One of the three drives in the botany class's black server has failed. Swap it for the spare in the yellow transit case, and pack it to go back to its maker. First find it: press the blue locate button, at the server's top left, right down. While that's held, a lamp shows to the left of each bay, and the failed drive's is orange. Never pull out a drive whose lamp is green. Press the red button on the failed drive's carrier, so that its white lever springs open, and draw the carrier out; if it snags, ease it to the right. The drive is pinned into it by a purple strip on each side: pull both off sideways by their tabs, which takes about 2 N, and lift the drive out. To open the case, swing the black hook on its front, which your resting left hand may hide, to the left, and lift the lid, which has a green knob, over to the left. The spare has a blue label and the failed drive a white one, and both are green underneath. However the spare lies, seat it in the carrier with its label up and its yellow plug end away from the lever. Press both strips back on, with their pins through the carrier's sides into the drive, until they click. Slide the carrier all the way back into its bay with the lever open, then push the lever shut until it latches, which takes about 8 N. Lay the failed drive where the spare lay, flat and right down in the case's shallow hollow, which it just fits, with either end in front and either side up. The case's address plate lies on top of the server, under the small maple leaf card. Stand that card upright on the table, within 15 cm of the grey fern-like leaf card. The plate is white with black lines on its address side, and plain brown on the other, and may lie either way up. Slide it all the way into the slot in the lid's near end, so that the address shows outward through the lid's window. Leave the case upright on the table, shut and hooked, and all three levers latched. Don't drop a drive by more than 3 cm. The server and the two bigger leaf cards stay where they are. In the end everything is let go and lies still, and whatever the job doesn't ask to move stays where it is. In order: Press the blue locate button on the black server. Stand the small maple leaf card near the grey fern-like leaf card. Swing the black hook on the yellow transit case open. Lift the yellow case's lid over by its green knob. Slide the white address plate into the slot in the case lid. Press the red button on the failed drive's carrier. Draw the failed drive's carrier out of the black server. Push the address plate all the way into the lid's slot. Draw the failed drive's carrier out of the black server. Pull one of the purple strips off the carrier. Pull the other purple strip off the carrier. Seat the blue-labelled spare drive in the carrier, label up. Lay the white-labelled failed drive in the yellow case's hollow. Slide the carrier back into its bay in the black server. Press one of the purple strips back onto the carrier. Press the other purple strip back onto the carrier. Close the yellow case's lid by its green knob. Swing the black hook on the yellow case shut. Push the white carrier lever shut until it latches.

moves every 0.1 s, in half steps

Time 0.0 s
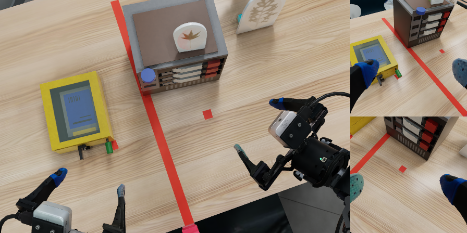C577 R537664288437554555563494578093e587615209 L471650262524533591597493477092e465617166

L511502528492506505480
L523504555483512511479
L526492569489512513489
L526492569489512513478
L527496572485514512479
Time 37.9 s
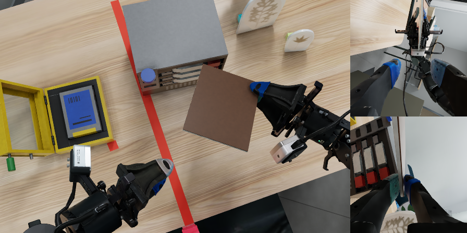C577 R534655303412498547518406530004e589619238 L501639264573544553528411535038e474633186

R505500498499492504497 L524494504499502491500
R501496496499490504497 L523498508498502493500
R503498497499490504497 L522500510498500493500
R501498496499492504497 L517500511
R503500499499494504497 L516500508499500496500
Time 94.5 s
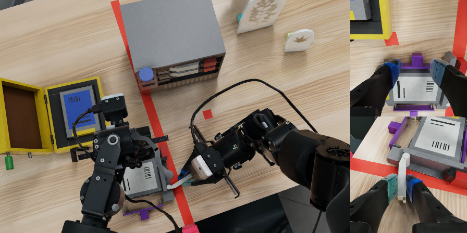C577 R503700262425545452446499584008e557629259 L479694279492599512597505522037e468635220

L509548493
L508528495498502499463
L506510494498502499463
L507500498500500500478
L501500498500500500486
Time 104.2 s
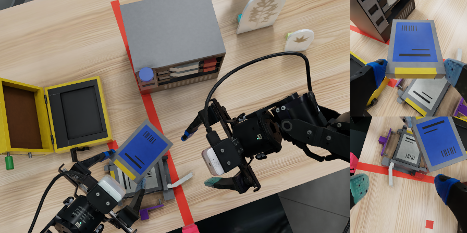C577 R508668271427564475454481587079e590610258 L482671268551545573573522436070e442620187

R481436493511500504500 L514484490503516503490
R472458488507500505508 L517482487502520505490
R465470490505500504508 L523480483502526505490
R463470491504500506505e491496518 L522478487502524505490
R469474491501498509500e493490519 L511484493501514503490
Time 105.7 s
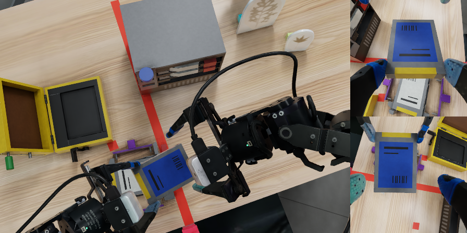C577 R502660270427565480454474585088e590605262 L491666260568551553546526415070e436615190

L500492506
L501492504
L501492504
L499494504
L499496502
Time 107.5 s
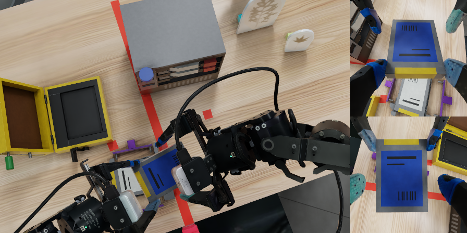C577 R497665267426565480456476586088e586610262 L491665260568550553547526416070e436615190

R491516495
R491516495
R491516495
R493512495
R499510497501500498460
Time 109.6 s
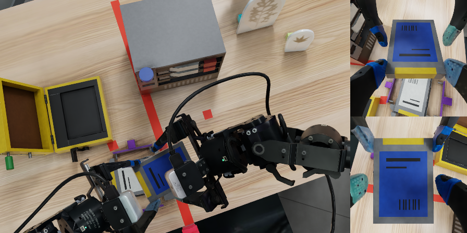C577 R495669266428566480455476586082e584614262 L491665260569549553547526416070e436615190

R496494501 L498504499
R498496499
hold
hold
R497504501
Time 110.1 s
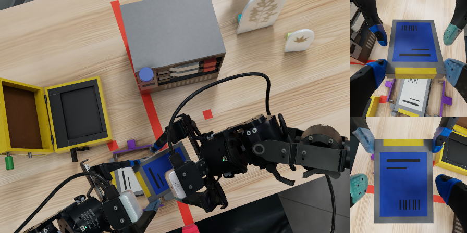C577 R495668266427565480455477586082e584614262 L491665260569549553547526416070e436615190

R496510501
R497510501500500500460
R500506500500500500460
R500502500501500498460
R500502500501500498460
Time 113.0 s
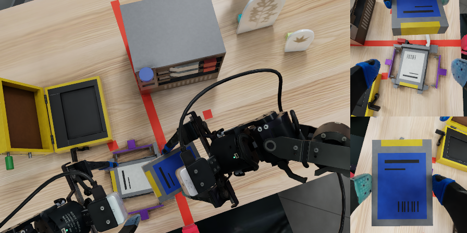C577 R500666267427566479455478587070e587610261 L483664257561565545541523412090e432609190

R537490528498508493490 L505518510488506515500e497512533
R546502538493514489490 L498530510482508525500
R538506537497512490490 L505516510488504515500
R532520539496514488490 L505514510491504512500
R536530543492518487490 L498524506485506518500e498508540
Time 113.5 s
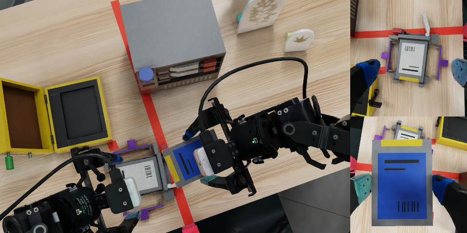C577 R509668273431570482462486592070e591606260 L483669259552579534533518407090e433613197

R541536551493520485490 L505522510485504518500e497506548
R543536552491520484490 L498524510486506521500
R543536552491520484490 L501522509487506519500
R538532548493518485490 L501520509488504517500
R523520532497512490490 L502514505492504510500e498496535
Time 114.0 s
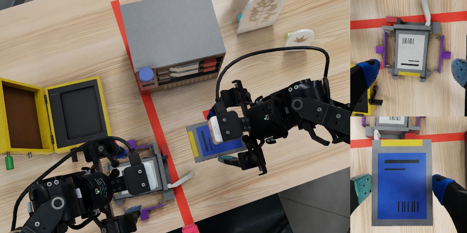C577 R520677283438578486475498597070e590606261 L483674261540589522527512405090e434616207

R508506518499506496490 L502520507488504515495e501496549
R501500509 L497528509483506524495
R499498508 L502520511490504516500
R500498506 L502518507495502507500
R500498506 L496522501495502507500
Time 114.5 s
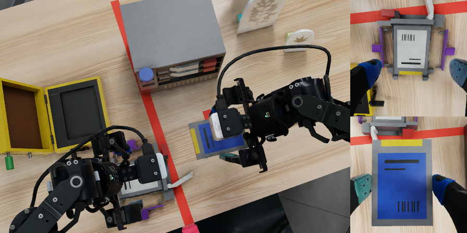C577 R520678284439578486477499597070e590606261 L483679263530595514524507403085e436617216

R500498506e499492508 L500520500496502505500
R500498506e499492508 L501518498496502505500
L498518499496502505500
R503502499 L500518500
R503502497 L500516500497502503500
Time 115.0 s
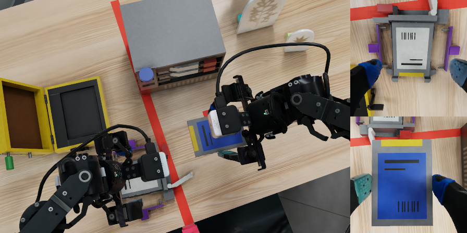C577 R520677285439578487477498597070e590606262 L482683263526596511523505403085e438619218

L503510499
L503504499
hold
hold
hold
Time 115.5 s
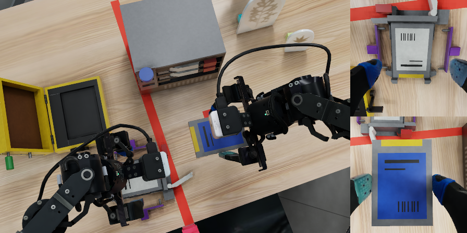C577 R520678284439578487477499597070e590605262 L482684263526596510522505403085e439620218

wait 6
L501520503
L501538504498502499500
L500548500
L499550497
L499550496
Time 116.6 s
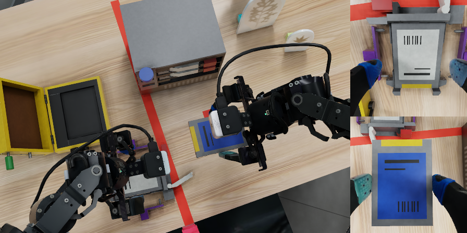C577 R520677285439578487477499597070e590605262 L482693265526596510521505402085e442622220

L501550496
L500532494498500499460
L500512494498498499460
L499502497500498500460
L500502500500498500460
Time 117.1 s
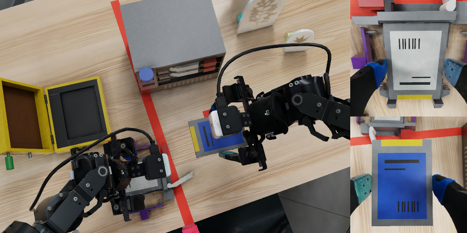C577 R520677285439578487477499597070e590605262 L482698264526596509520504402070e444623221

L500502500500498500460
L501502498500498500460
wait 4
L499482497
L499462497
L496452505500496500490
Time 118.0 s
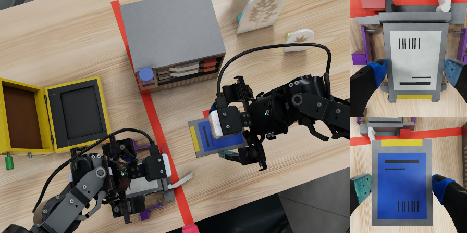C577 R520677285439578487477499597070e590605262 L483694263526596508522503403070e443623220

L494454511500494500490
L486462521502482501490
L478470526503470503490
L471476526503464503490
L474476525501464503490
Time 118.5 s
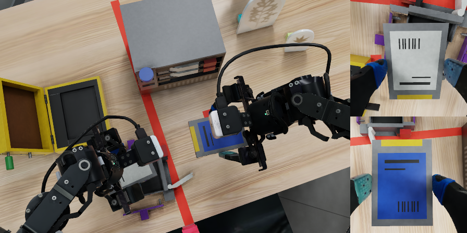C577 R520677285439578487477499597070e590605262 L479687268521597514544503410070e441621219

L475478523499464502490
L476478525499462502490
L474478525501462503490
L474478525501464503490
L477478523499464502490
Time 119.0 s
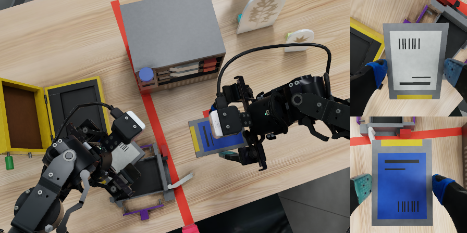C577 R520677285439578487477499597070e590605262 L473683273513597519572504431070e441621219

L474478525501464504490
L476482530501464503490
L478482532502464501490
L474486535501462503490
L470488536501462504490
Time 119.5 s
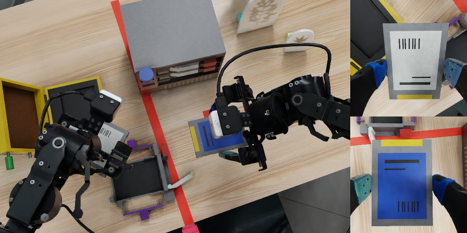C577 R520677285439578487477499597070e589606262 L467680279503598520591506459070e442622221

R473510486 L477492534501468503490
R448518475 L478494532502474501490
R433520461 L477496528499476502490
R435520457 L476496530499474502490
R438524459 L478496532501474503490
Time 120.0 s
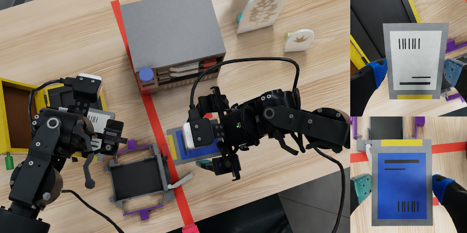C577 R508681280439579489478497598070e583612263 L462681286497598519598507482070e445622226

R438522460 L478496530501476503490
R440522461496500499490 L476496530501476503490
R441526464e456548482 L476496532501474503490
R440524461e455548477 L476496530501476503490
R442522466 L478496530501476503490e507486528
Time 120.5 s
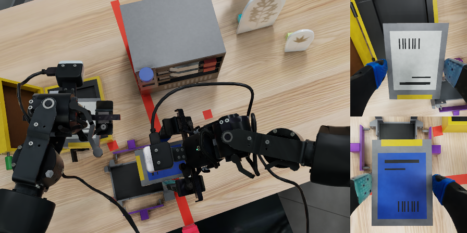C577 R493687271440579487478499597070e573622262 L456681292491598517599509505070e448622231

R451522476 L478498530503478503490e505486527
R461520479 L480496527503482503490
R471518479 L487498519502486501490
R477516481 L493502514502492501490
R480516484e477518481 L497504514
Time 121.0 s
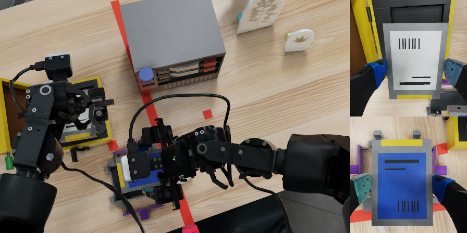C577 R484691268439578488478498598070e565627260 L453683295486598515598511518070e450620235

R486514486e482518481 L498506512503496499490
R487512489 L498504512
R488510493 L496502511
R486508493 L498502512502498501490
R484508490 L498502510
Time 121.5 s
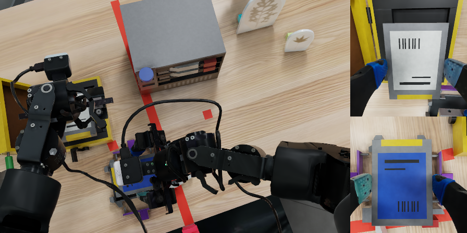C577 R481693266440579487478499598070e561629258 L452686296486598515597511521070e452620237

R488508491 L500500511
R494504494 L498498510
R498502495 L499494508
R498502495 L501492509
R498502493 L501492509
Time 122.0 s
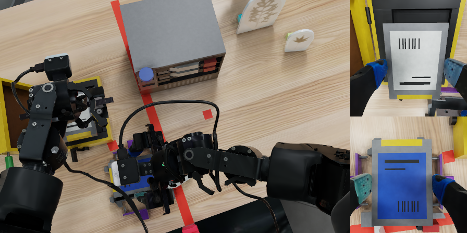C577 R480694266439579487479499598070e560629258 L452686296485598514597511522070e453620237

R498500493 L499494508
R499500496 L500494506
L501496504
hold
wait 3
R499502496499500491490 L500510500
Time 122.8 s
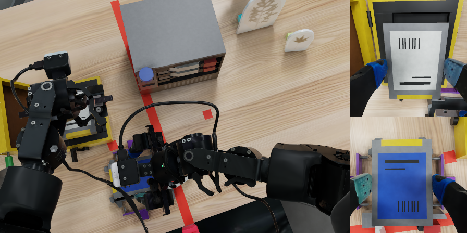C577 R480695266441580487478500598070e560630257 L452686298486598516597511521070e453620238

R503504492499500485490 L502518501
R498502493501500485490 L501522498
R499504496500500487490 L501520496
R499508497500498494490 L499518496
R499514504 L501518496
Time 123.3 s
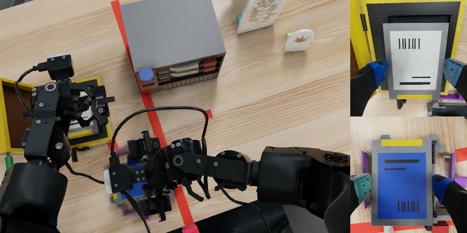C577 R481696263449585486478502597070e557630257 L452689298486598516597511521070e455621239

R499514504495502502490 L501514496
R496508501490502505490e493504495 L501508498
R497504503485502505490 L502504501
R498502506485504507490 L505504504502500501490
R502508505485504505490 L506504506
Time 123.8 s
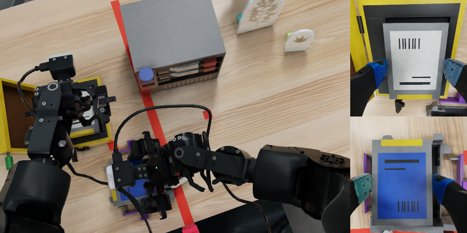C577 R480699262445581478477511597070e555631257 L453691299486598517597511521070e456621239

R502510507486504503490 L507506505503500499490
R498506516493502502490 L503506503506500496490
R496500524 L501508498511500493490
R497500520 L501508496508500495490
R497502514509502503490 L503508499508500496490
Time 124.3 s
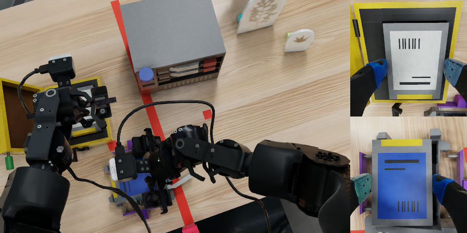C577 R480700263444579475478515596070e554630257 L453692300488597523597507522070e455622237

R498506512518502504490 L501510496510500495490
R500510506516500504490 L503506499508500495490
R504514495514498503490 L503504499
R504512499510500502490 L501504498
R504506499
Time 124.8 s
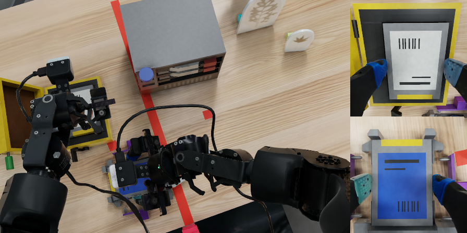C577 R478702265441579485477502597070e554631256 L453692300490596527597504522070e454623236

R504504501
R504504501
R506504502
R506504502
R506504502
R504502501
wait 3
R502502501500500500514 L501502498500500500518
R502502501500500500513 L501502498500500500518
R502502501500500500511 L501502498498500499514
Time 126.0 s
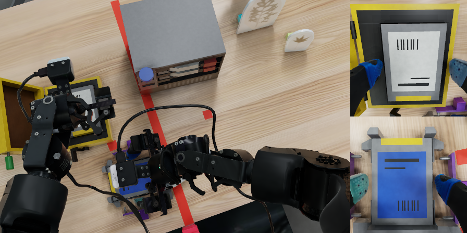C577 R479702265441579485477502597081e554631256 L453692300491596528597503522085e454623235

L497500497
hold
hold
hold
hold
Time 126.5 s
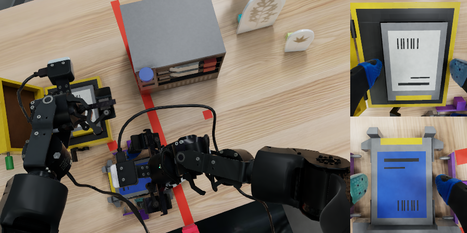C577 R479702265441579485477502597082e555631256 L453692300491596527597503522086e454623235

hold
R503468499 L501470498
R504436499 L501440496
R516440502497492514490 L506444477506500502494
R531462503494484523490 L516464450508500503494
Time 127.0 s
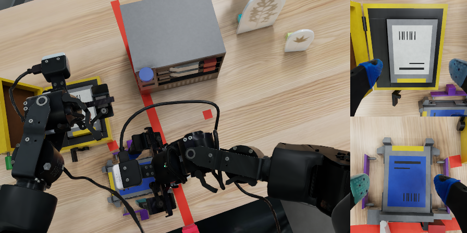C577 R481693264437575480473502596076e561629257 L454683297490596528597503524082e449623230

R540490506496490511494 L521488448
R538494507496490511487 L523494449503502499491
R535490498492484521488 L521492442504500499491
R550500503494484517494 L521496431502500501495
R554504509495484515487 L525496430502500501491e499516432
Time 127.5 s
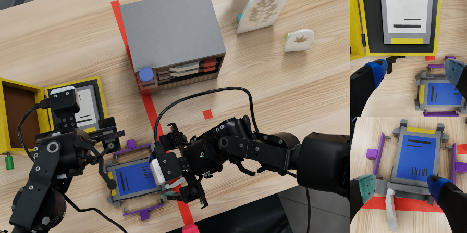C577 R492692264430564468460503592059e570625260 L460682282490595529597503524070e445625216

R549498507496482518488 L527494431504500501491e507516428
R550500510496484516493 L528496429504498499495
R546504508495486515489 L524496428503498499491
R541506504495486513490 L525496430502500501491
R538510505496488511495 L526494435504500501495e518504432
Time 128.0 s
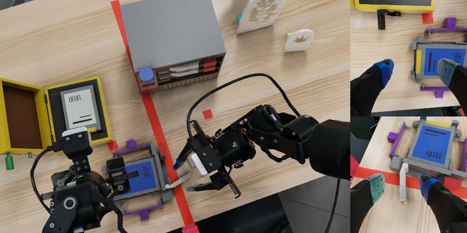C577 R503692263427551454447500585040e571623263 L466681264489595531597503525056e446627201

R516516504497492508500 L535500438498502499492e532510441
R497526501e471522487 L546508438491500495492
R489522496501498503500e473524482 L546506449491500495500
R484520496499504504500 L548512456485502495493
R486524497 L553516464481502493494e546522491
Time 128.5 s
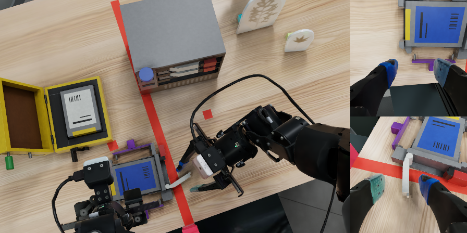C577 R504698263427549452445499583040e564626261 L476683251491597522597503524044e451629192

R484522496 L549514471485502495500e555524490
R489518496 L537512475487500495500
R494510498500500500460 L524516481489500496500
R496502501500500500460 L521516489492502497500e537512492
R496500501502500501475e500506489 L516514491494502500500e543512488
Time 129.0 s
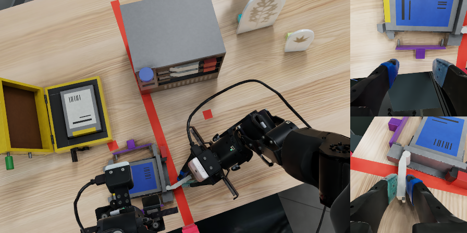C577 R502701262427549452445499583008e559628260 L484687247494599513597503522042e461633191

R496498501501500503493e500506489 L517514489494498498500
R495498502499504502493 L510512491496498499500
R494498500500502500493 L507510492496500499500
R496498501 L508510495e538504490
L510510495498500499500e545506489
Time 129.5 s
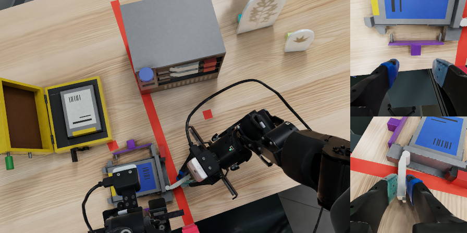C577 R502701262427549452445499583008e559629259 L487689245496599509597502522042e467634190

L511506493
hold
hold
hold
hold
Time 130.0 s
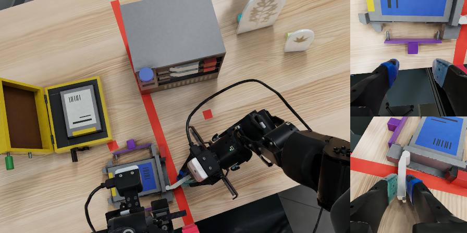C577 R502701262427549452445499584008e560629259 L487690244496600508597502523042e470634189

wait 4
L501512498498500499500
L499526496496500501500
L499532496
L501530498e526502499
L500518500e527502497
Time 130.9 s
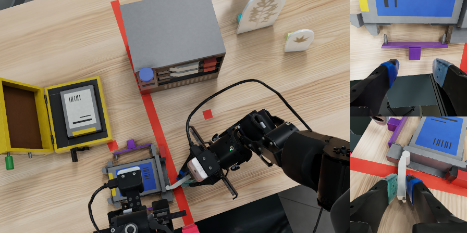C577 R502701262427549452445499584008e560629259 L488695244496600506597503523042e472635189

L501516496
L498518499
L498518499
L500514500
L499506502500500500460
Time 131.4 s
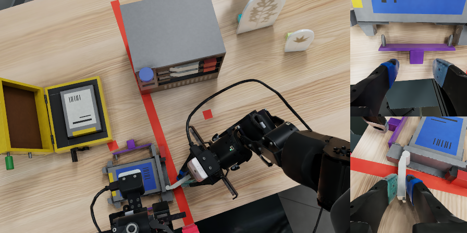C577 R502701262427549452445499584008e560629259 L487699243495600505597503523035e474635189

L501502503500500500460
L501500503500500500473
L501500503500500500486
L501500503500500500486
L499500504500498500486
hold
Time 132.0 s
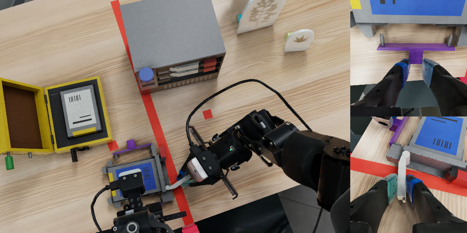C577 R502701262427549453445499584008e560629259 L488699243495600505597503523015e474635190

hold
L498498506500502500490
L496498511
L495498515500504500490
L497498508
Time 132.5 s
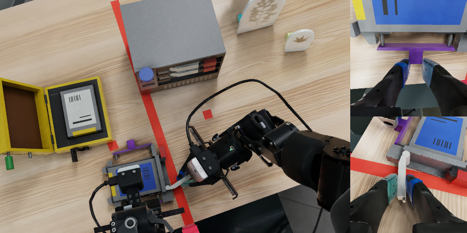C577 R502701262427549453445499584008e560629259 L486699245495600506598504522015e474635191

hold
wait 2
L502500501
L502498501
L502498507
L500500513
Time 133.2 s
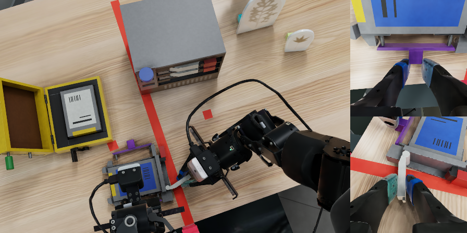C577 R502701262427549453445499584008e560629259 L487699246495600505598504521015e474635192

L498500518
L496498522
L495498526
L494498528
L498498518
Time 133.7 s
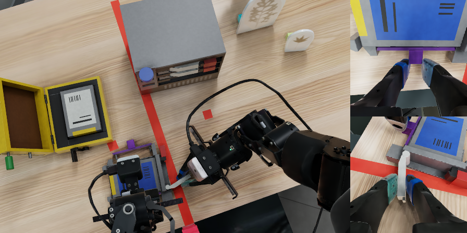C577 R502701262427549453446499584008e560629259 L486699249496600503598504521015e474636196

L497498514
L498498512506498500524
L498498512506498500524
L499498508502498501518
hold
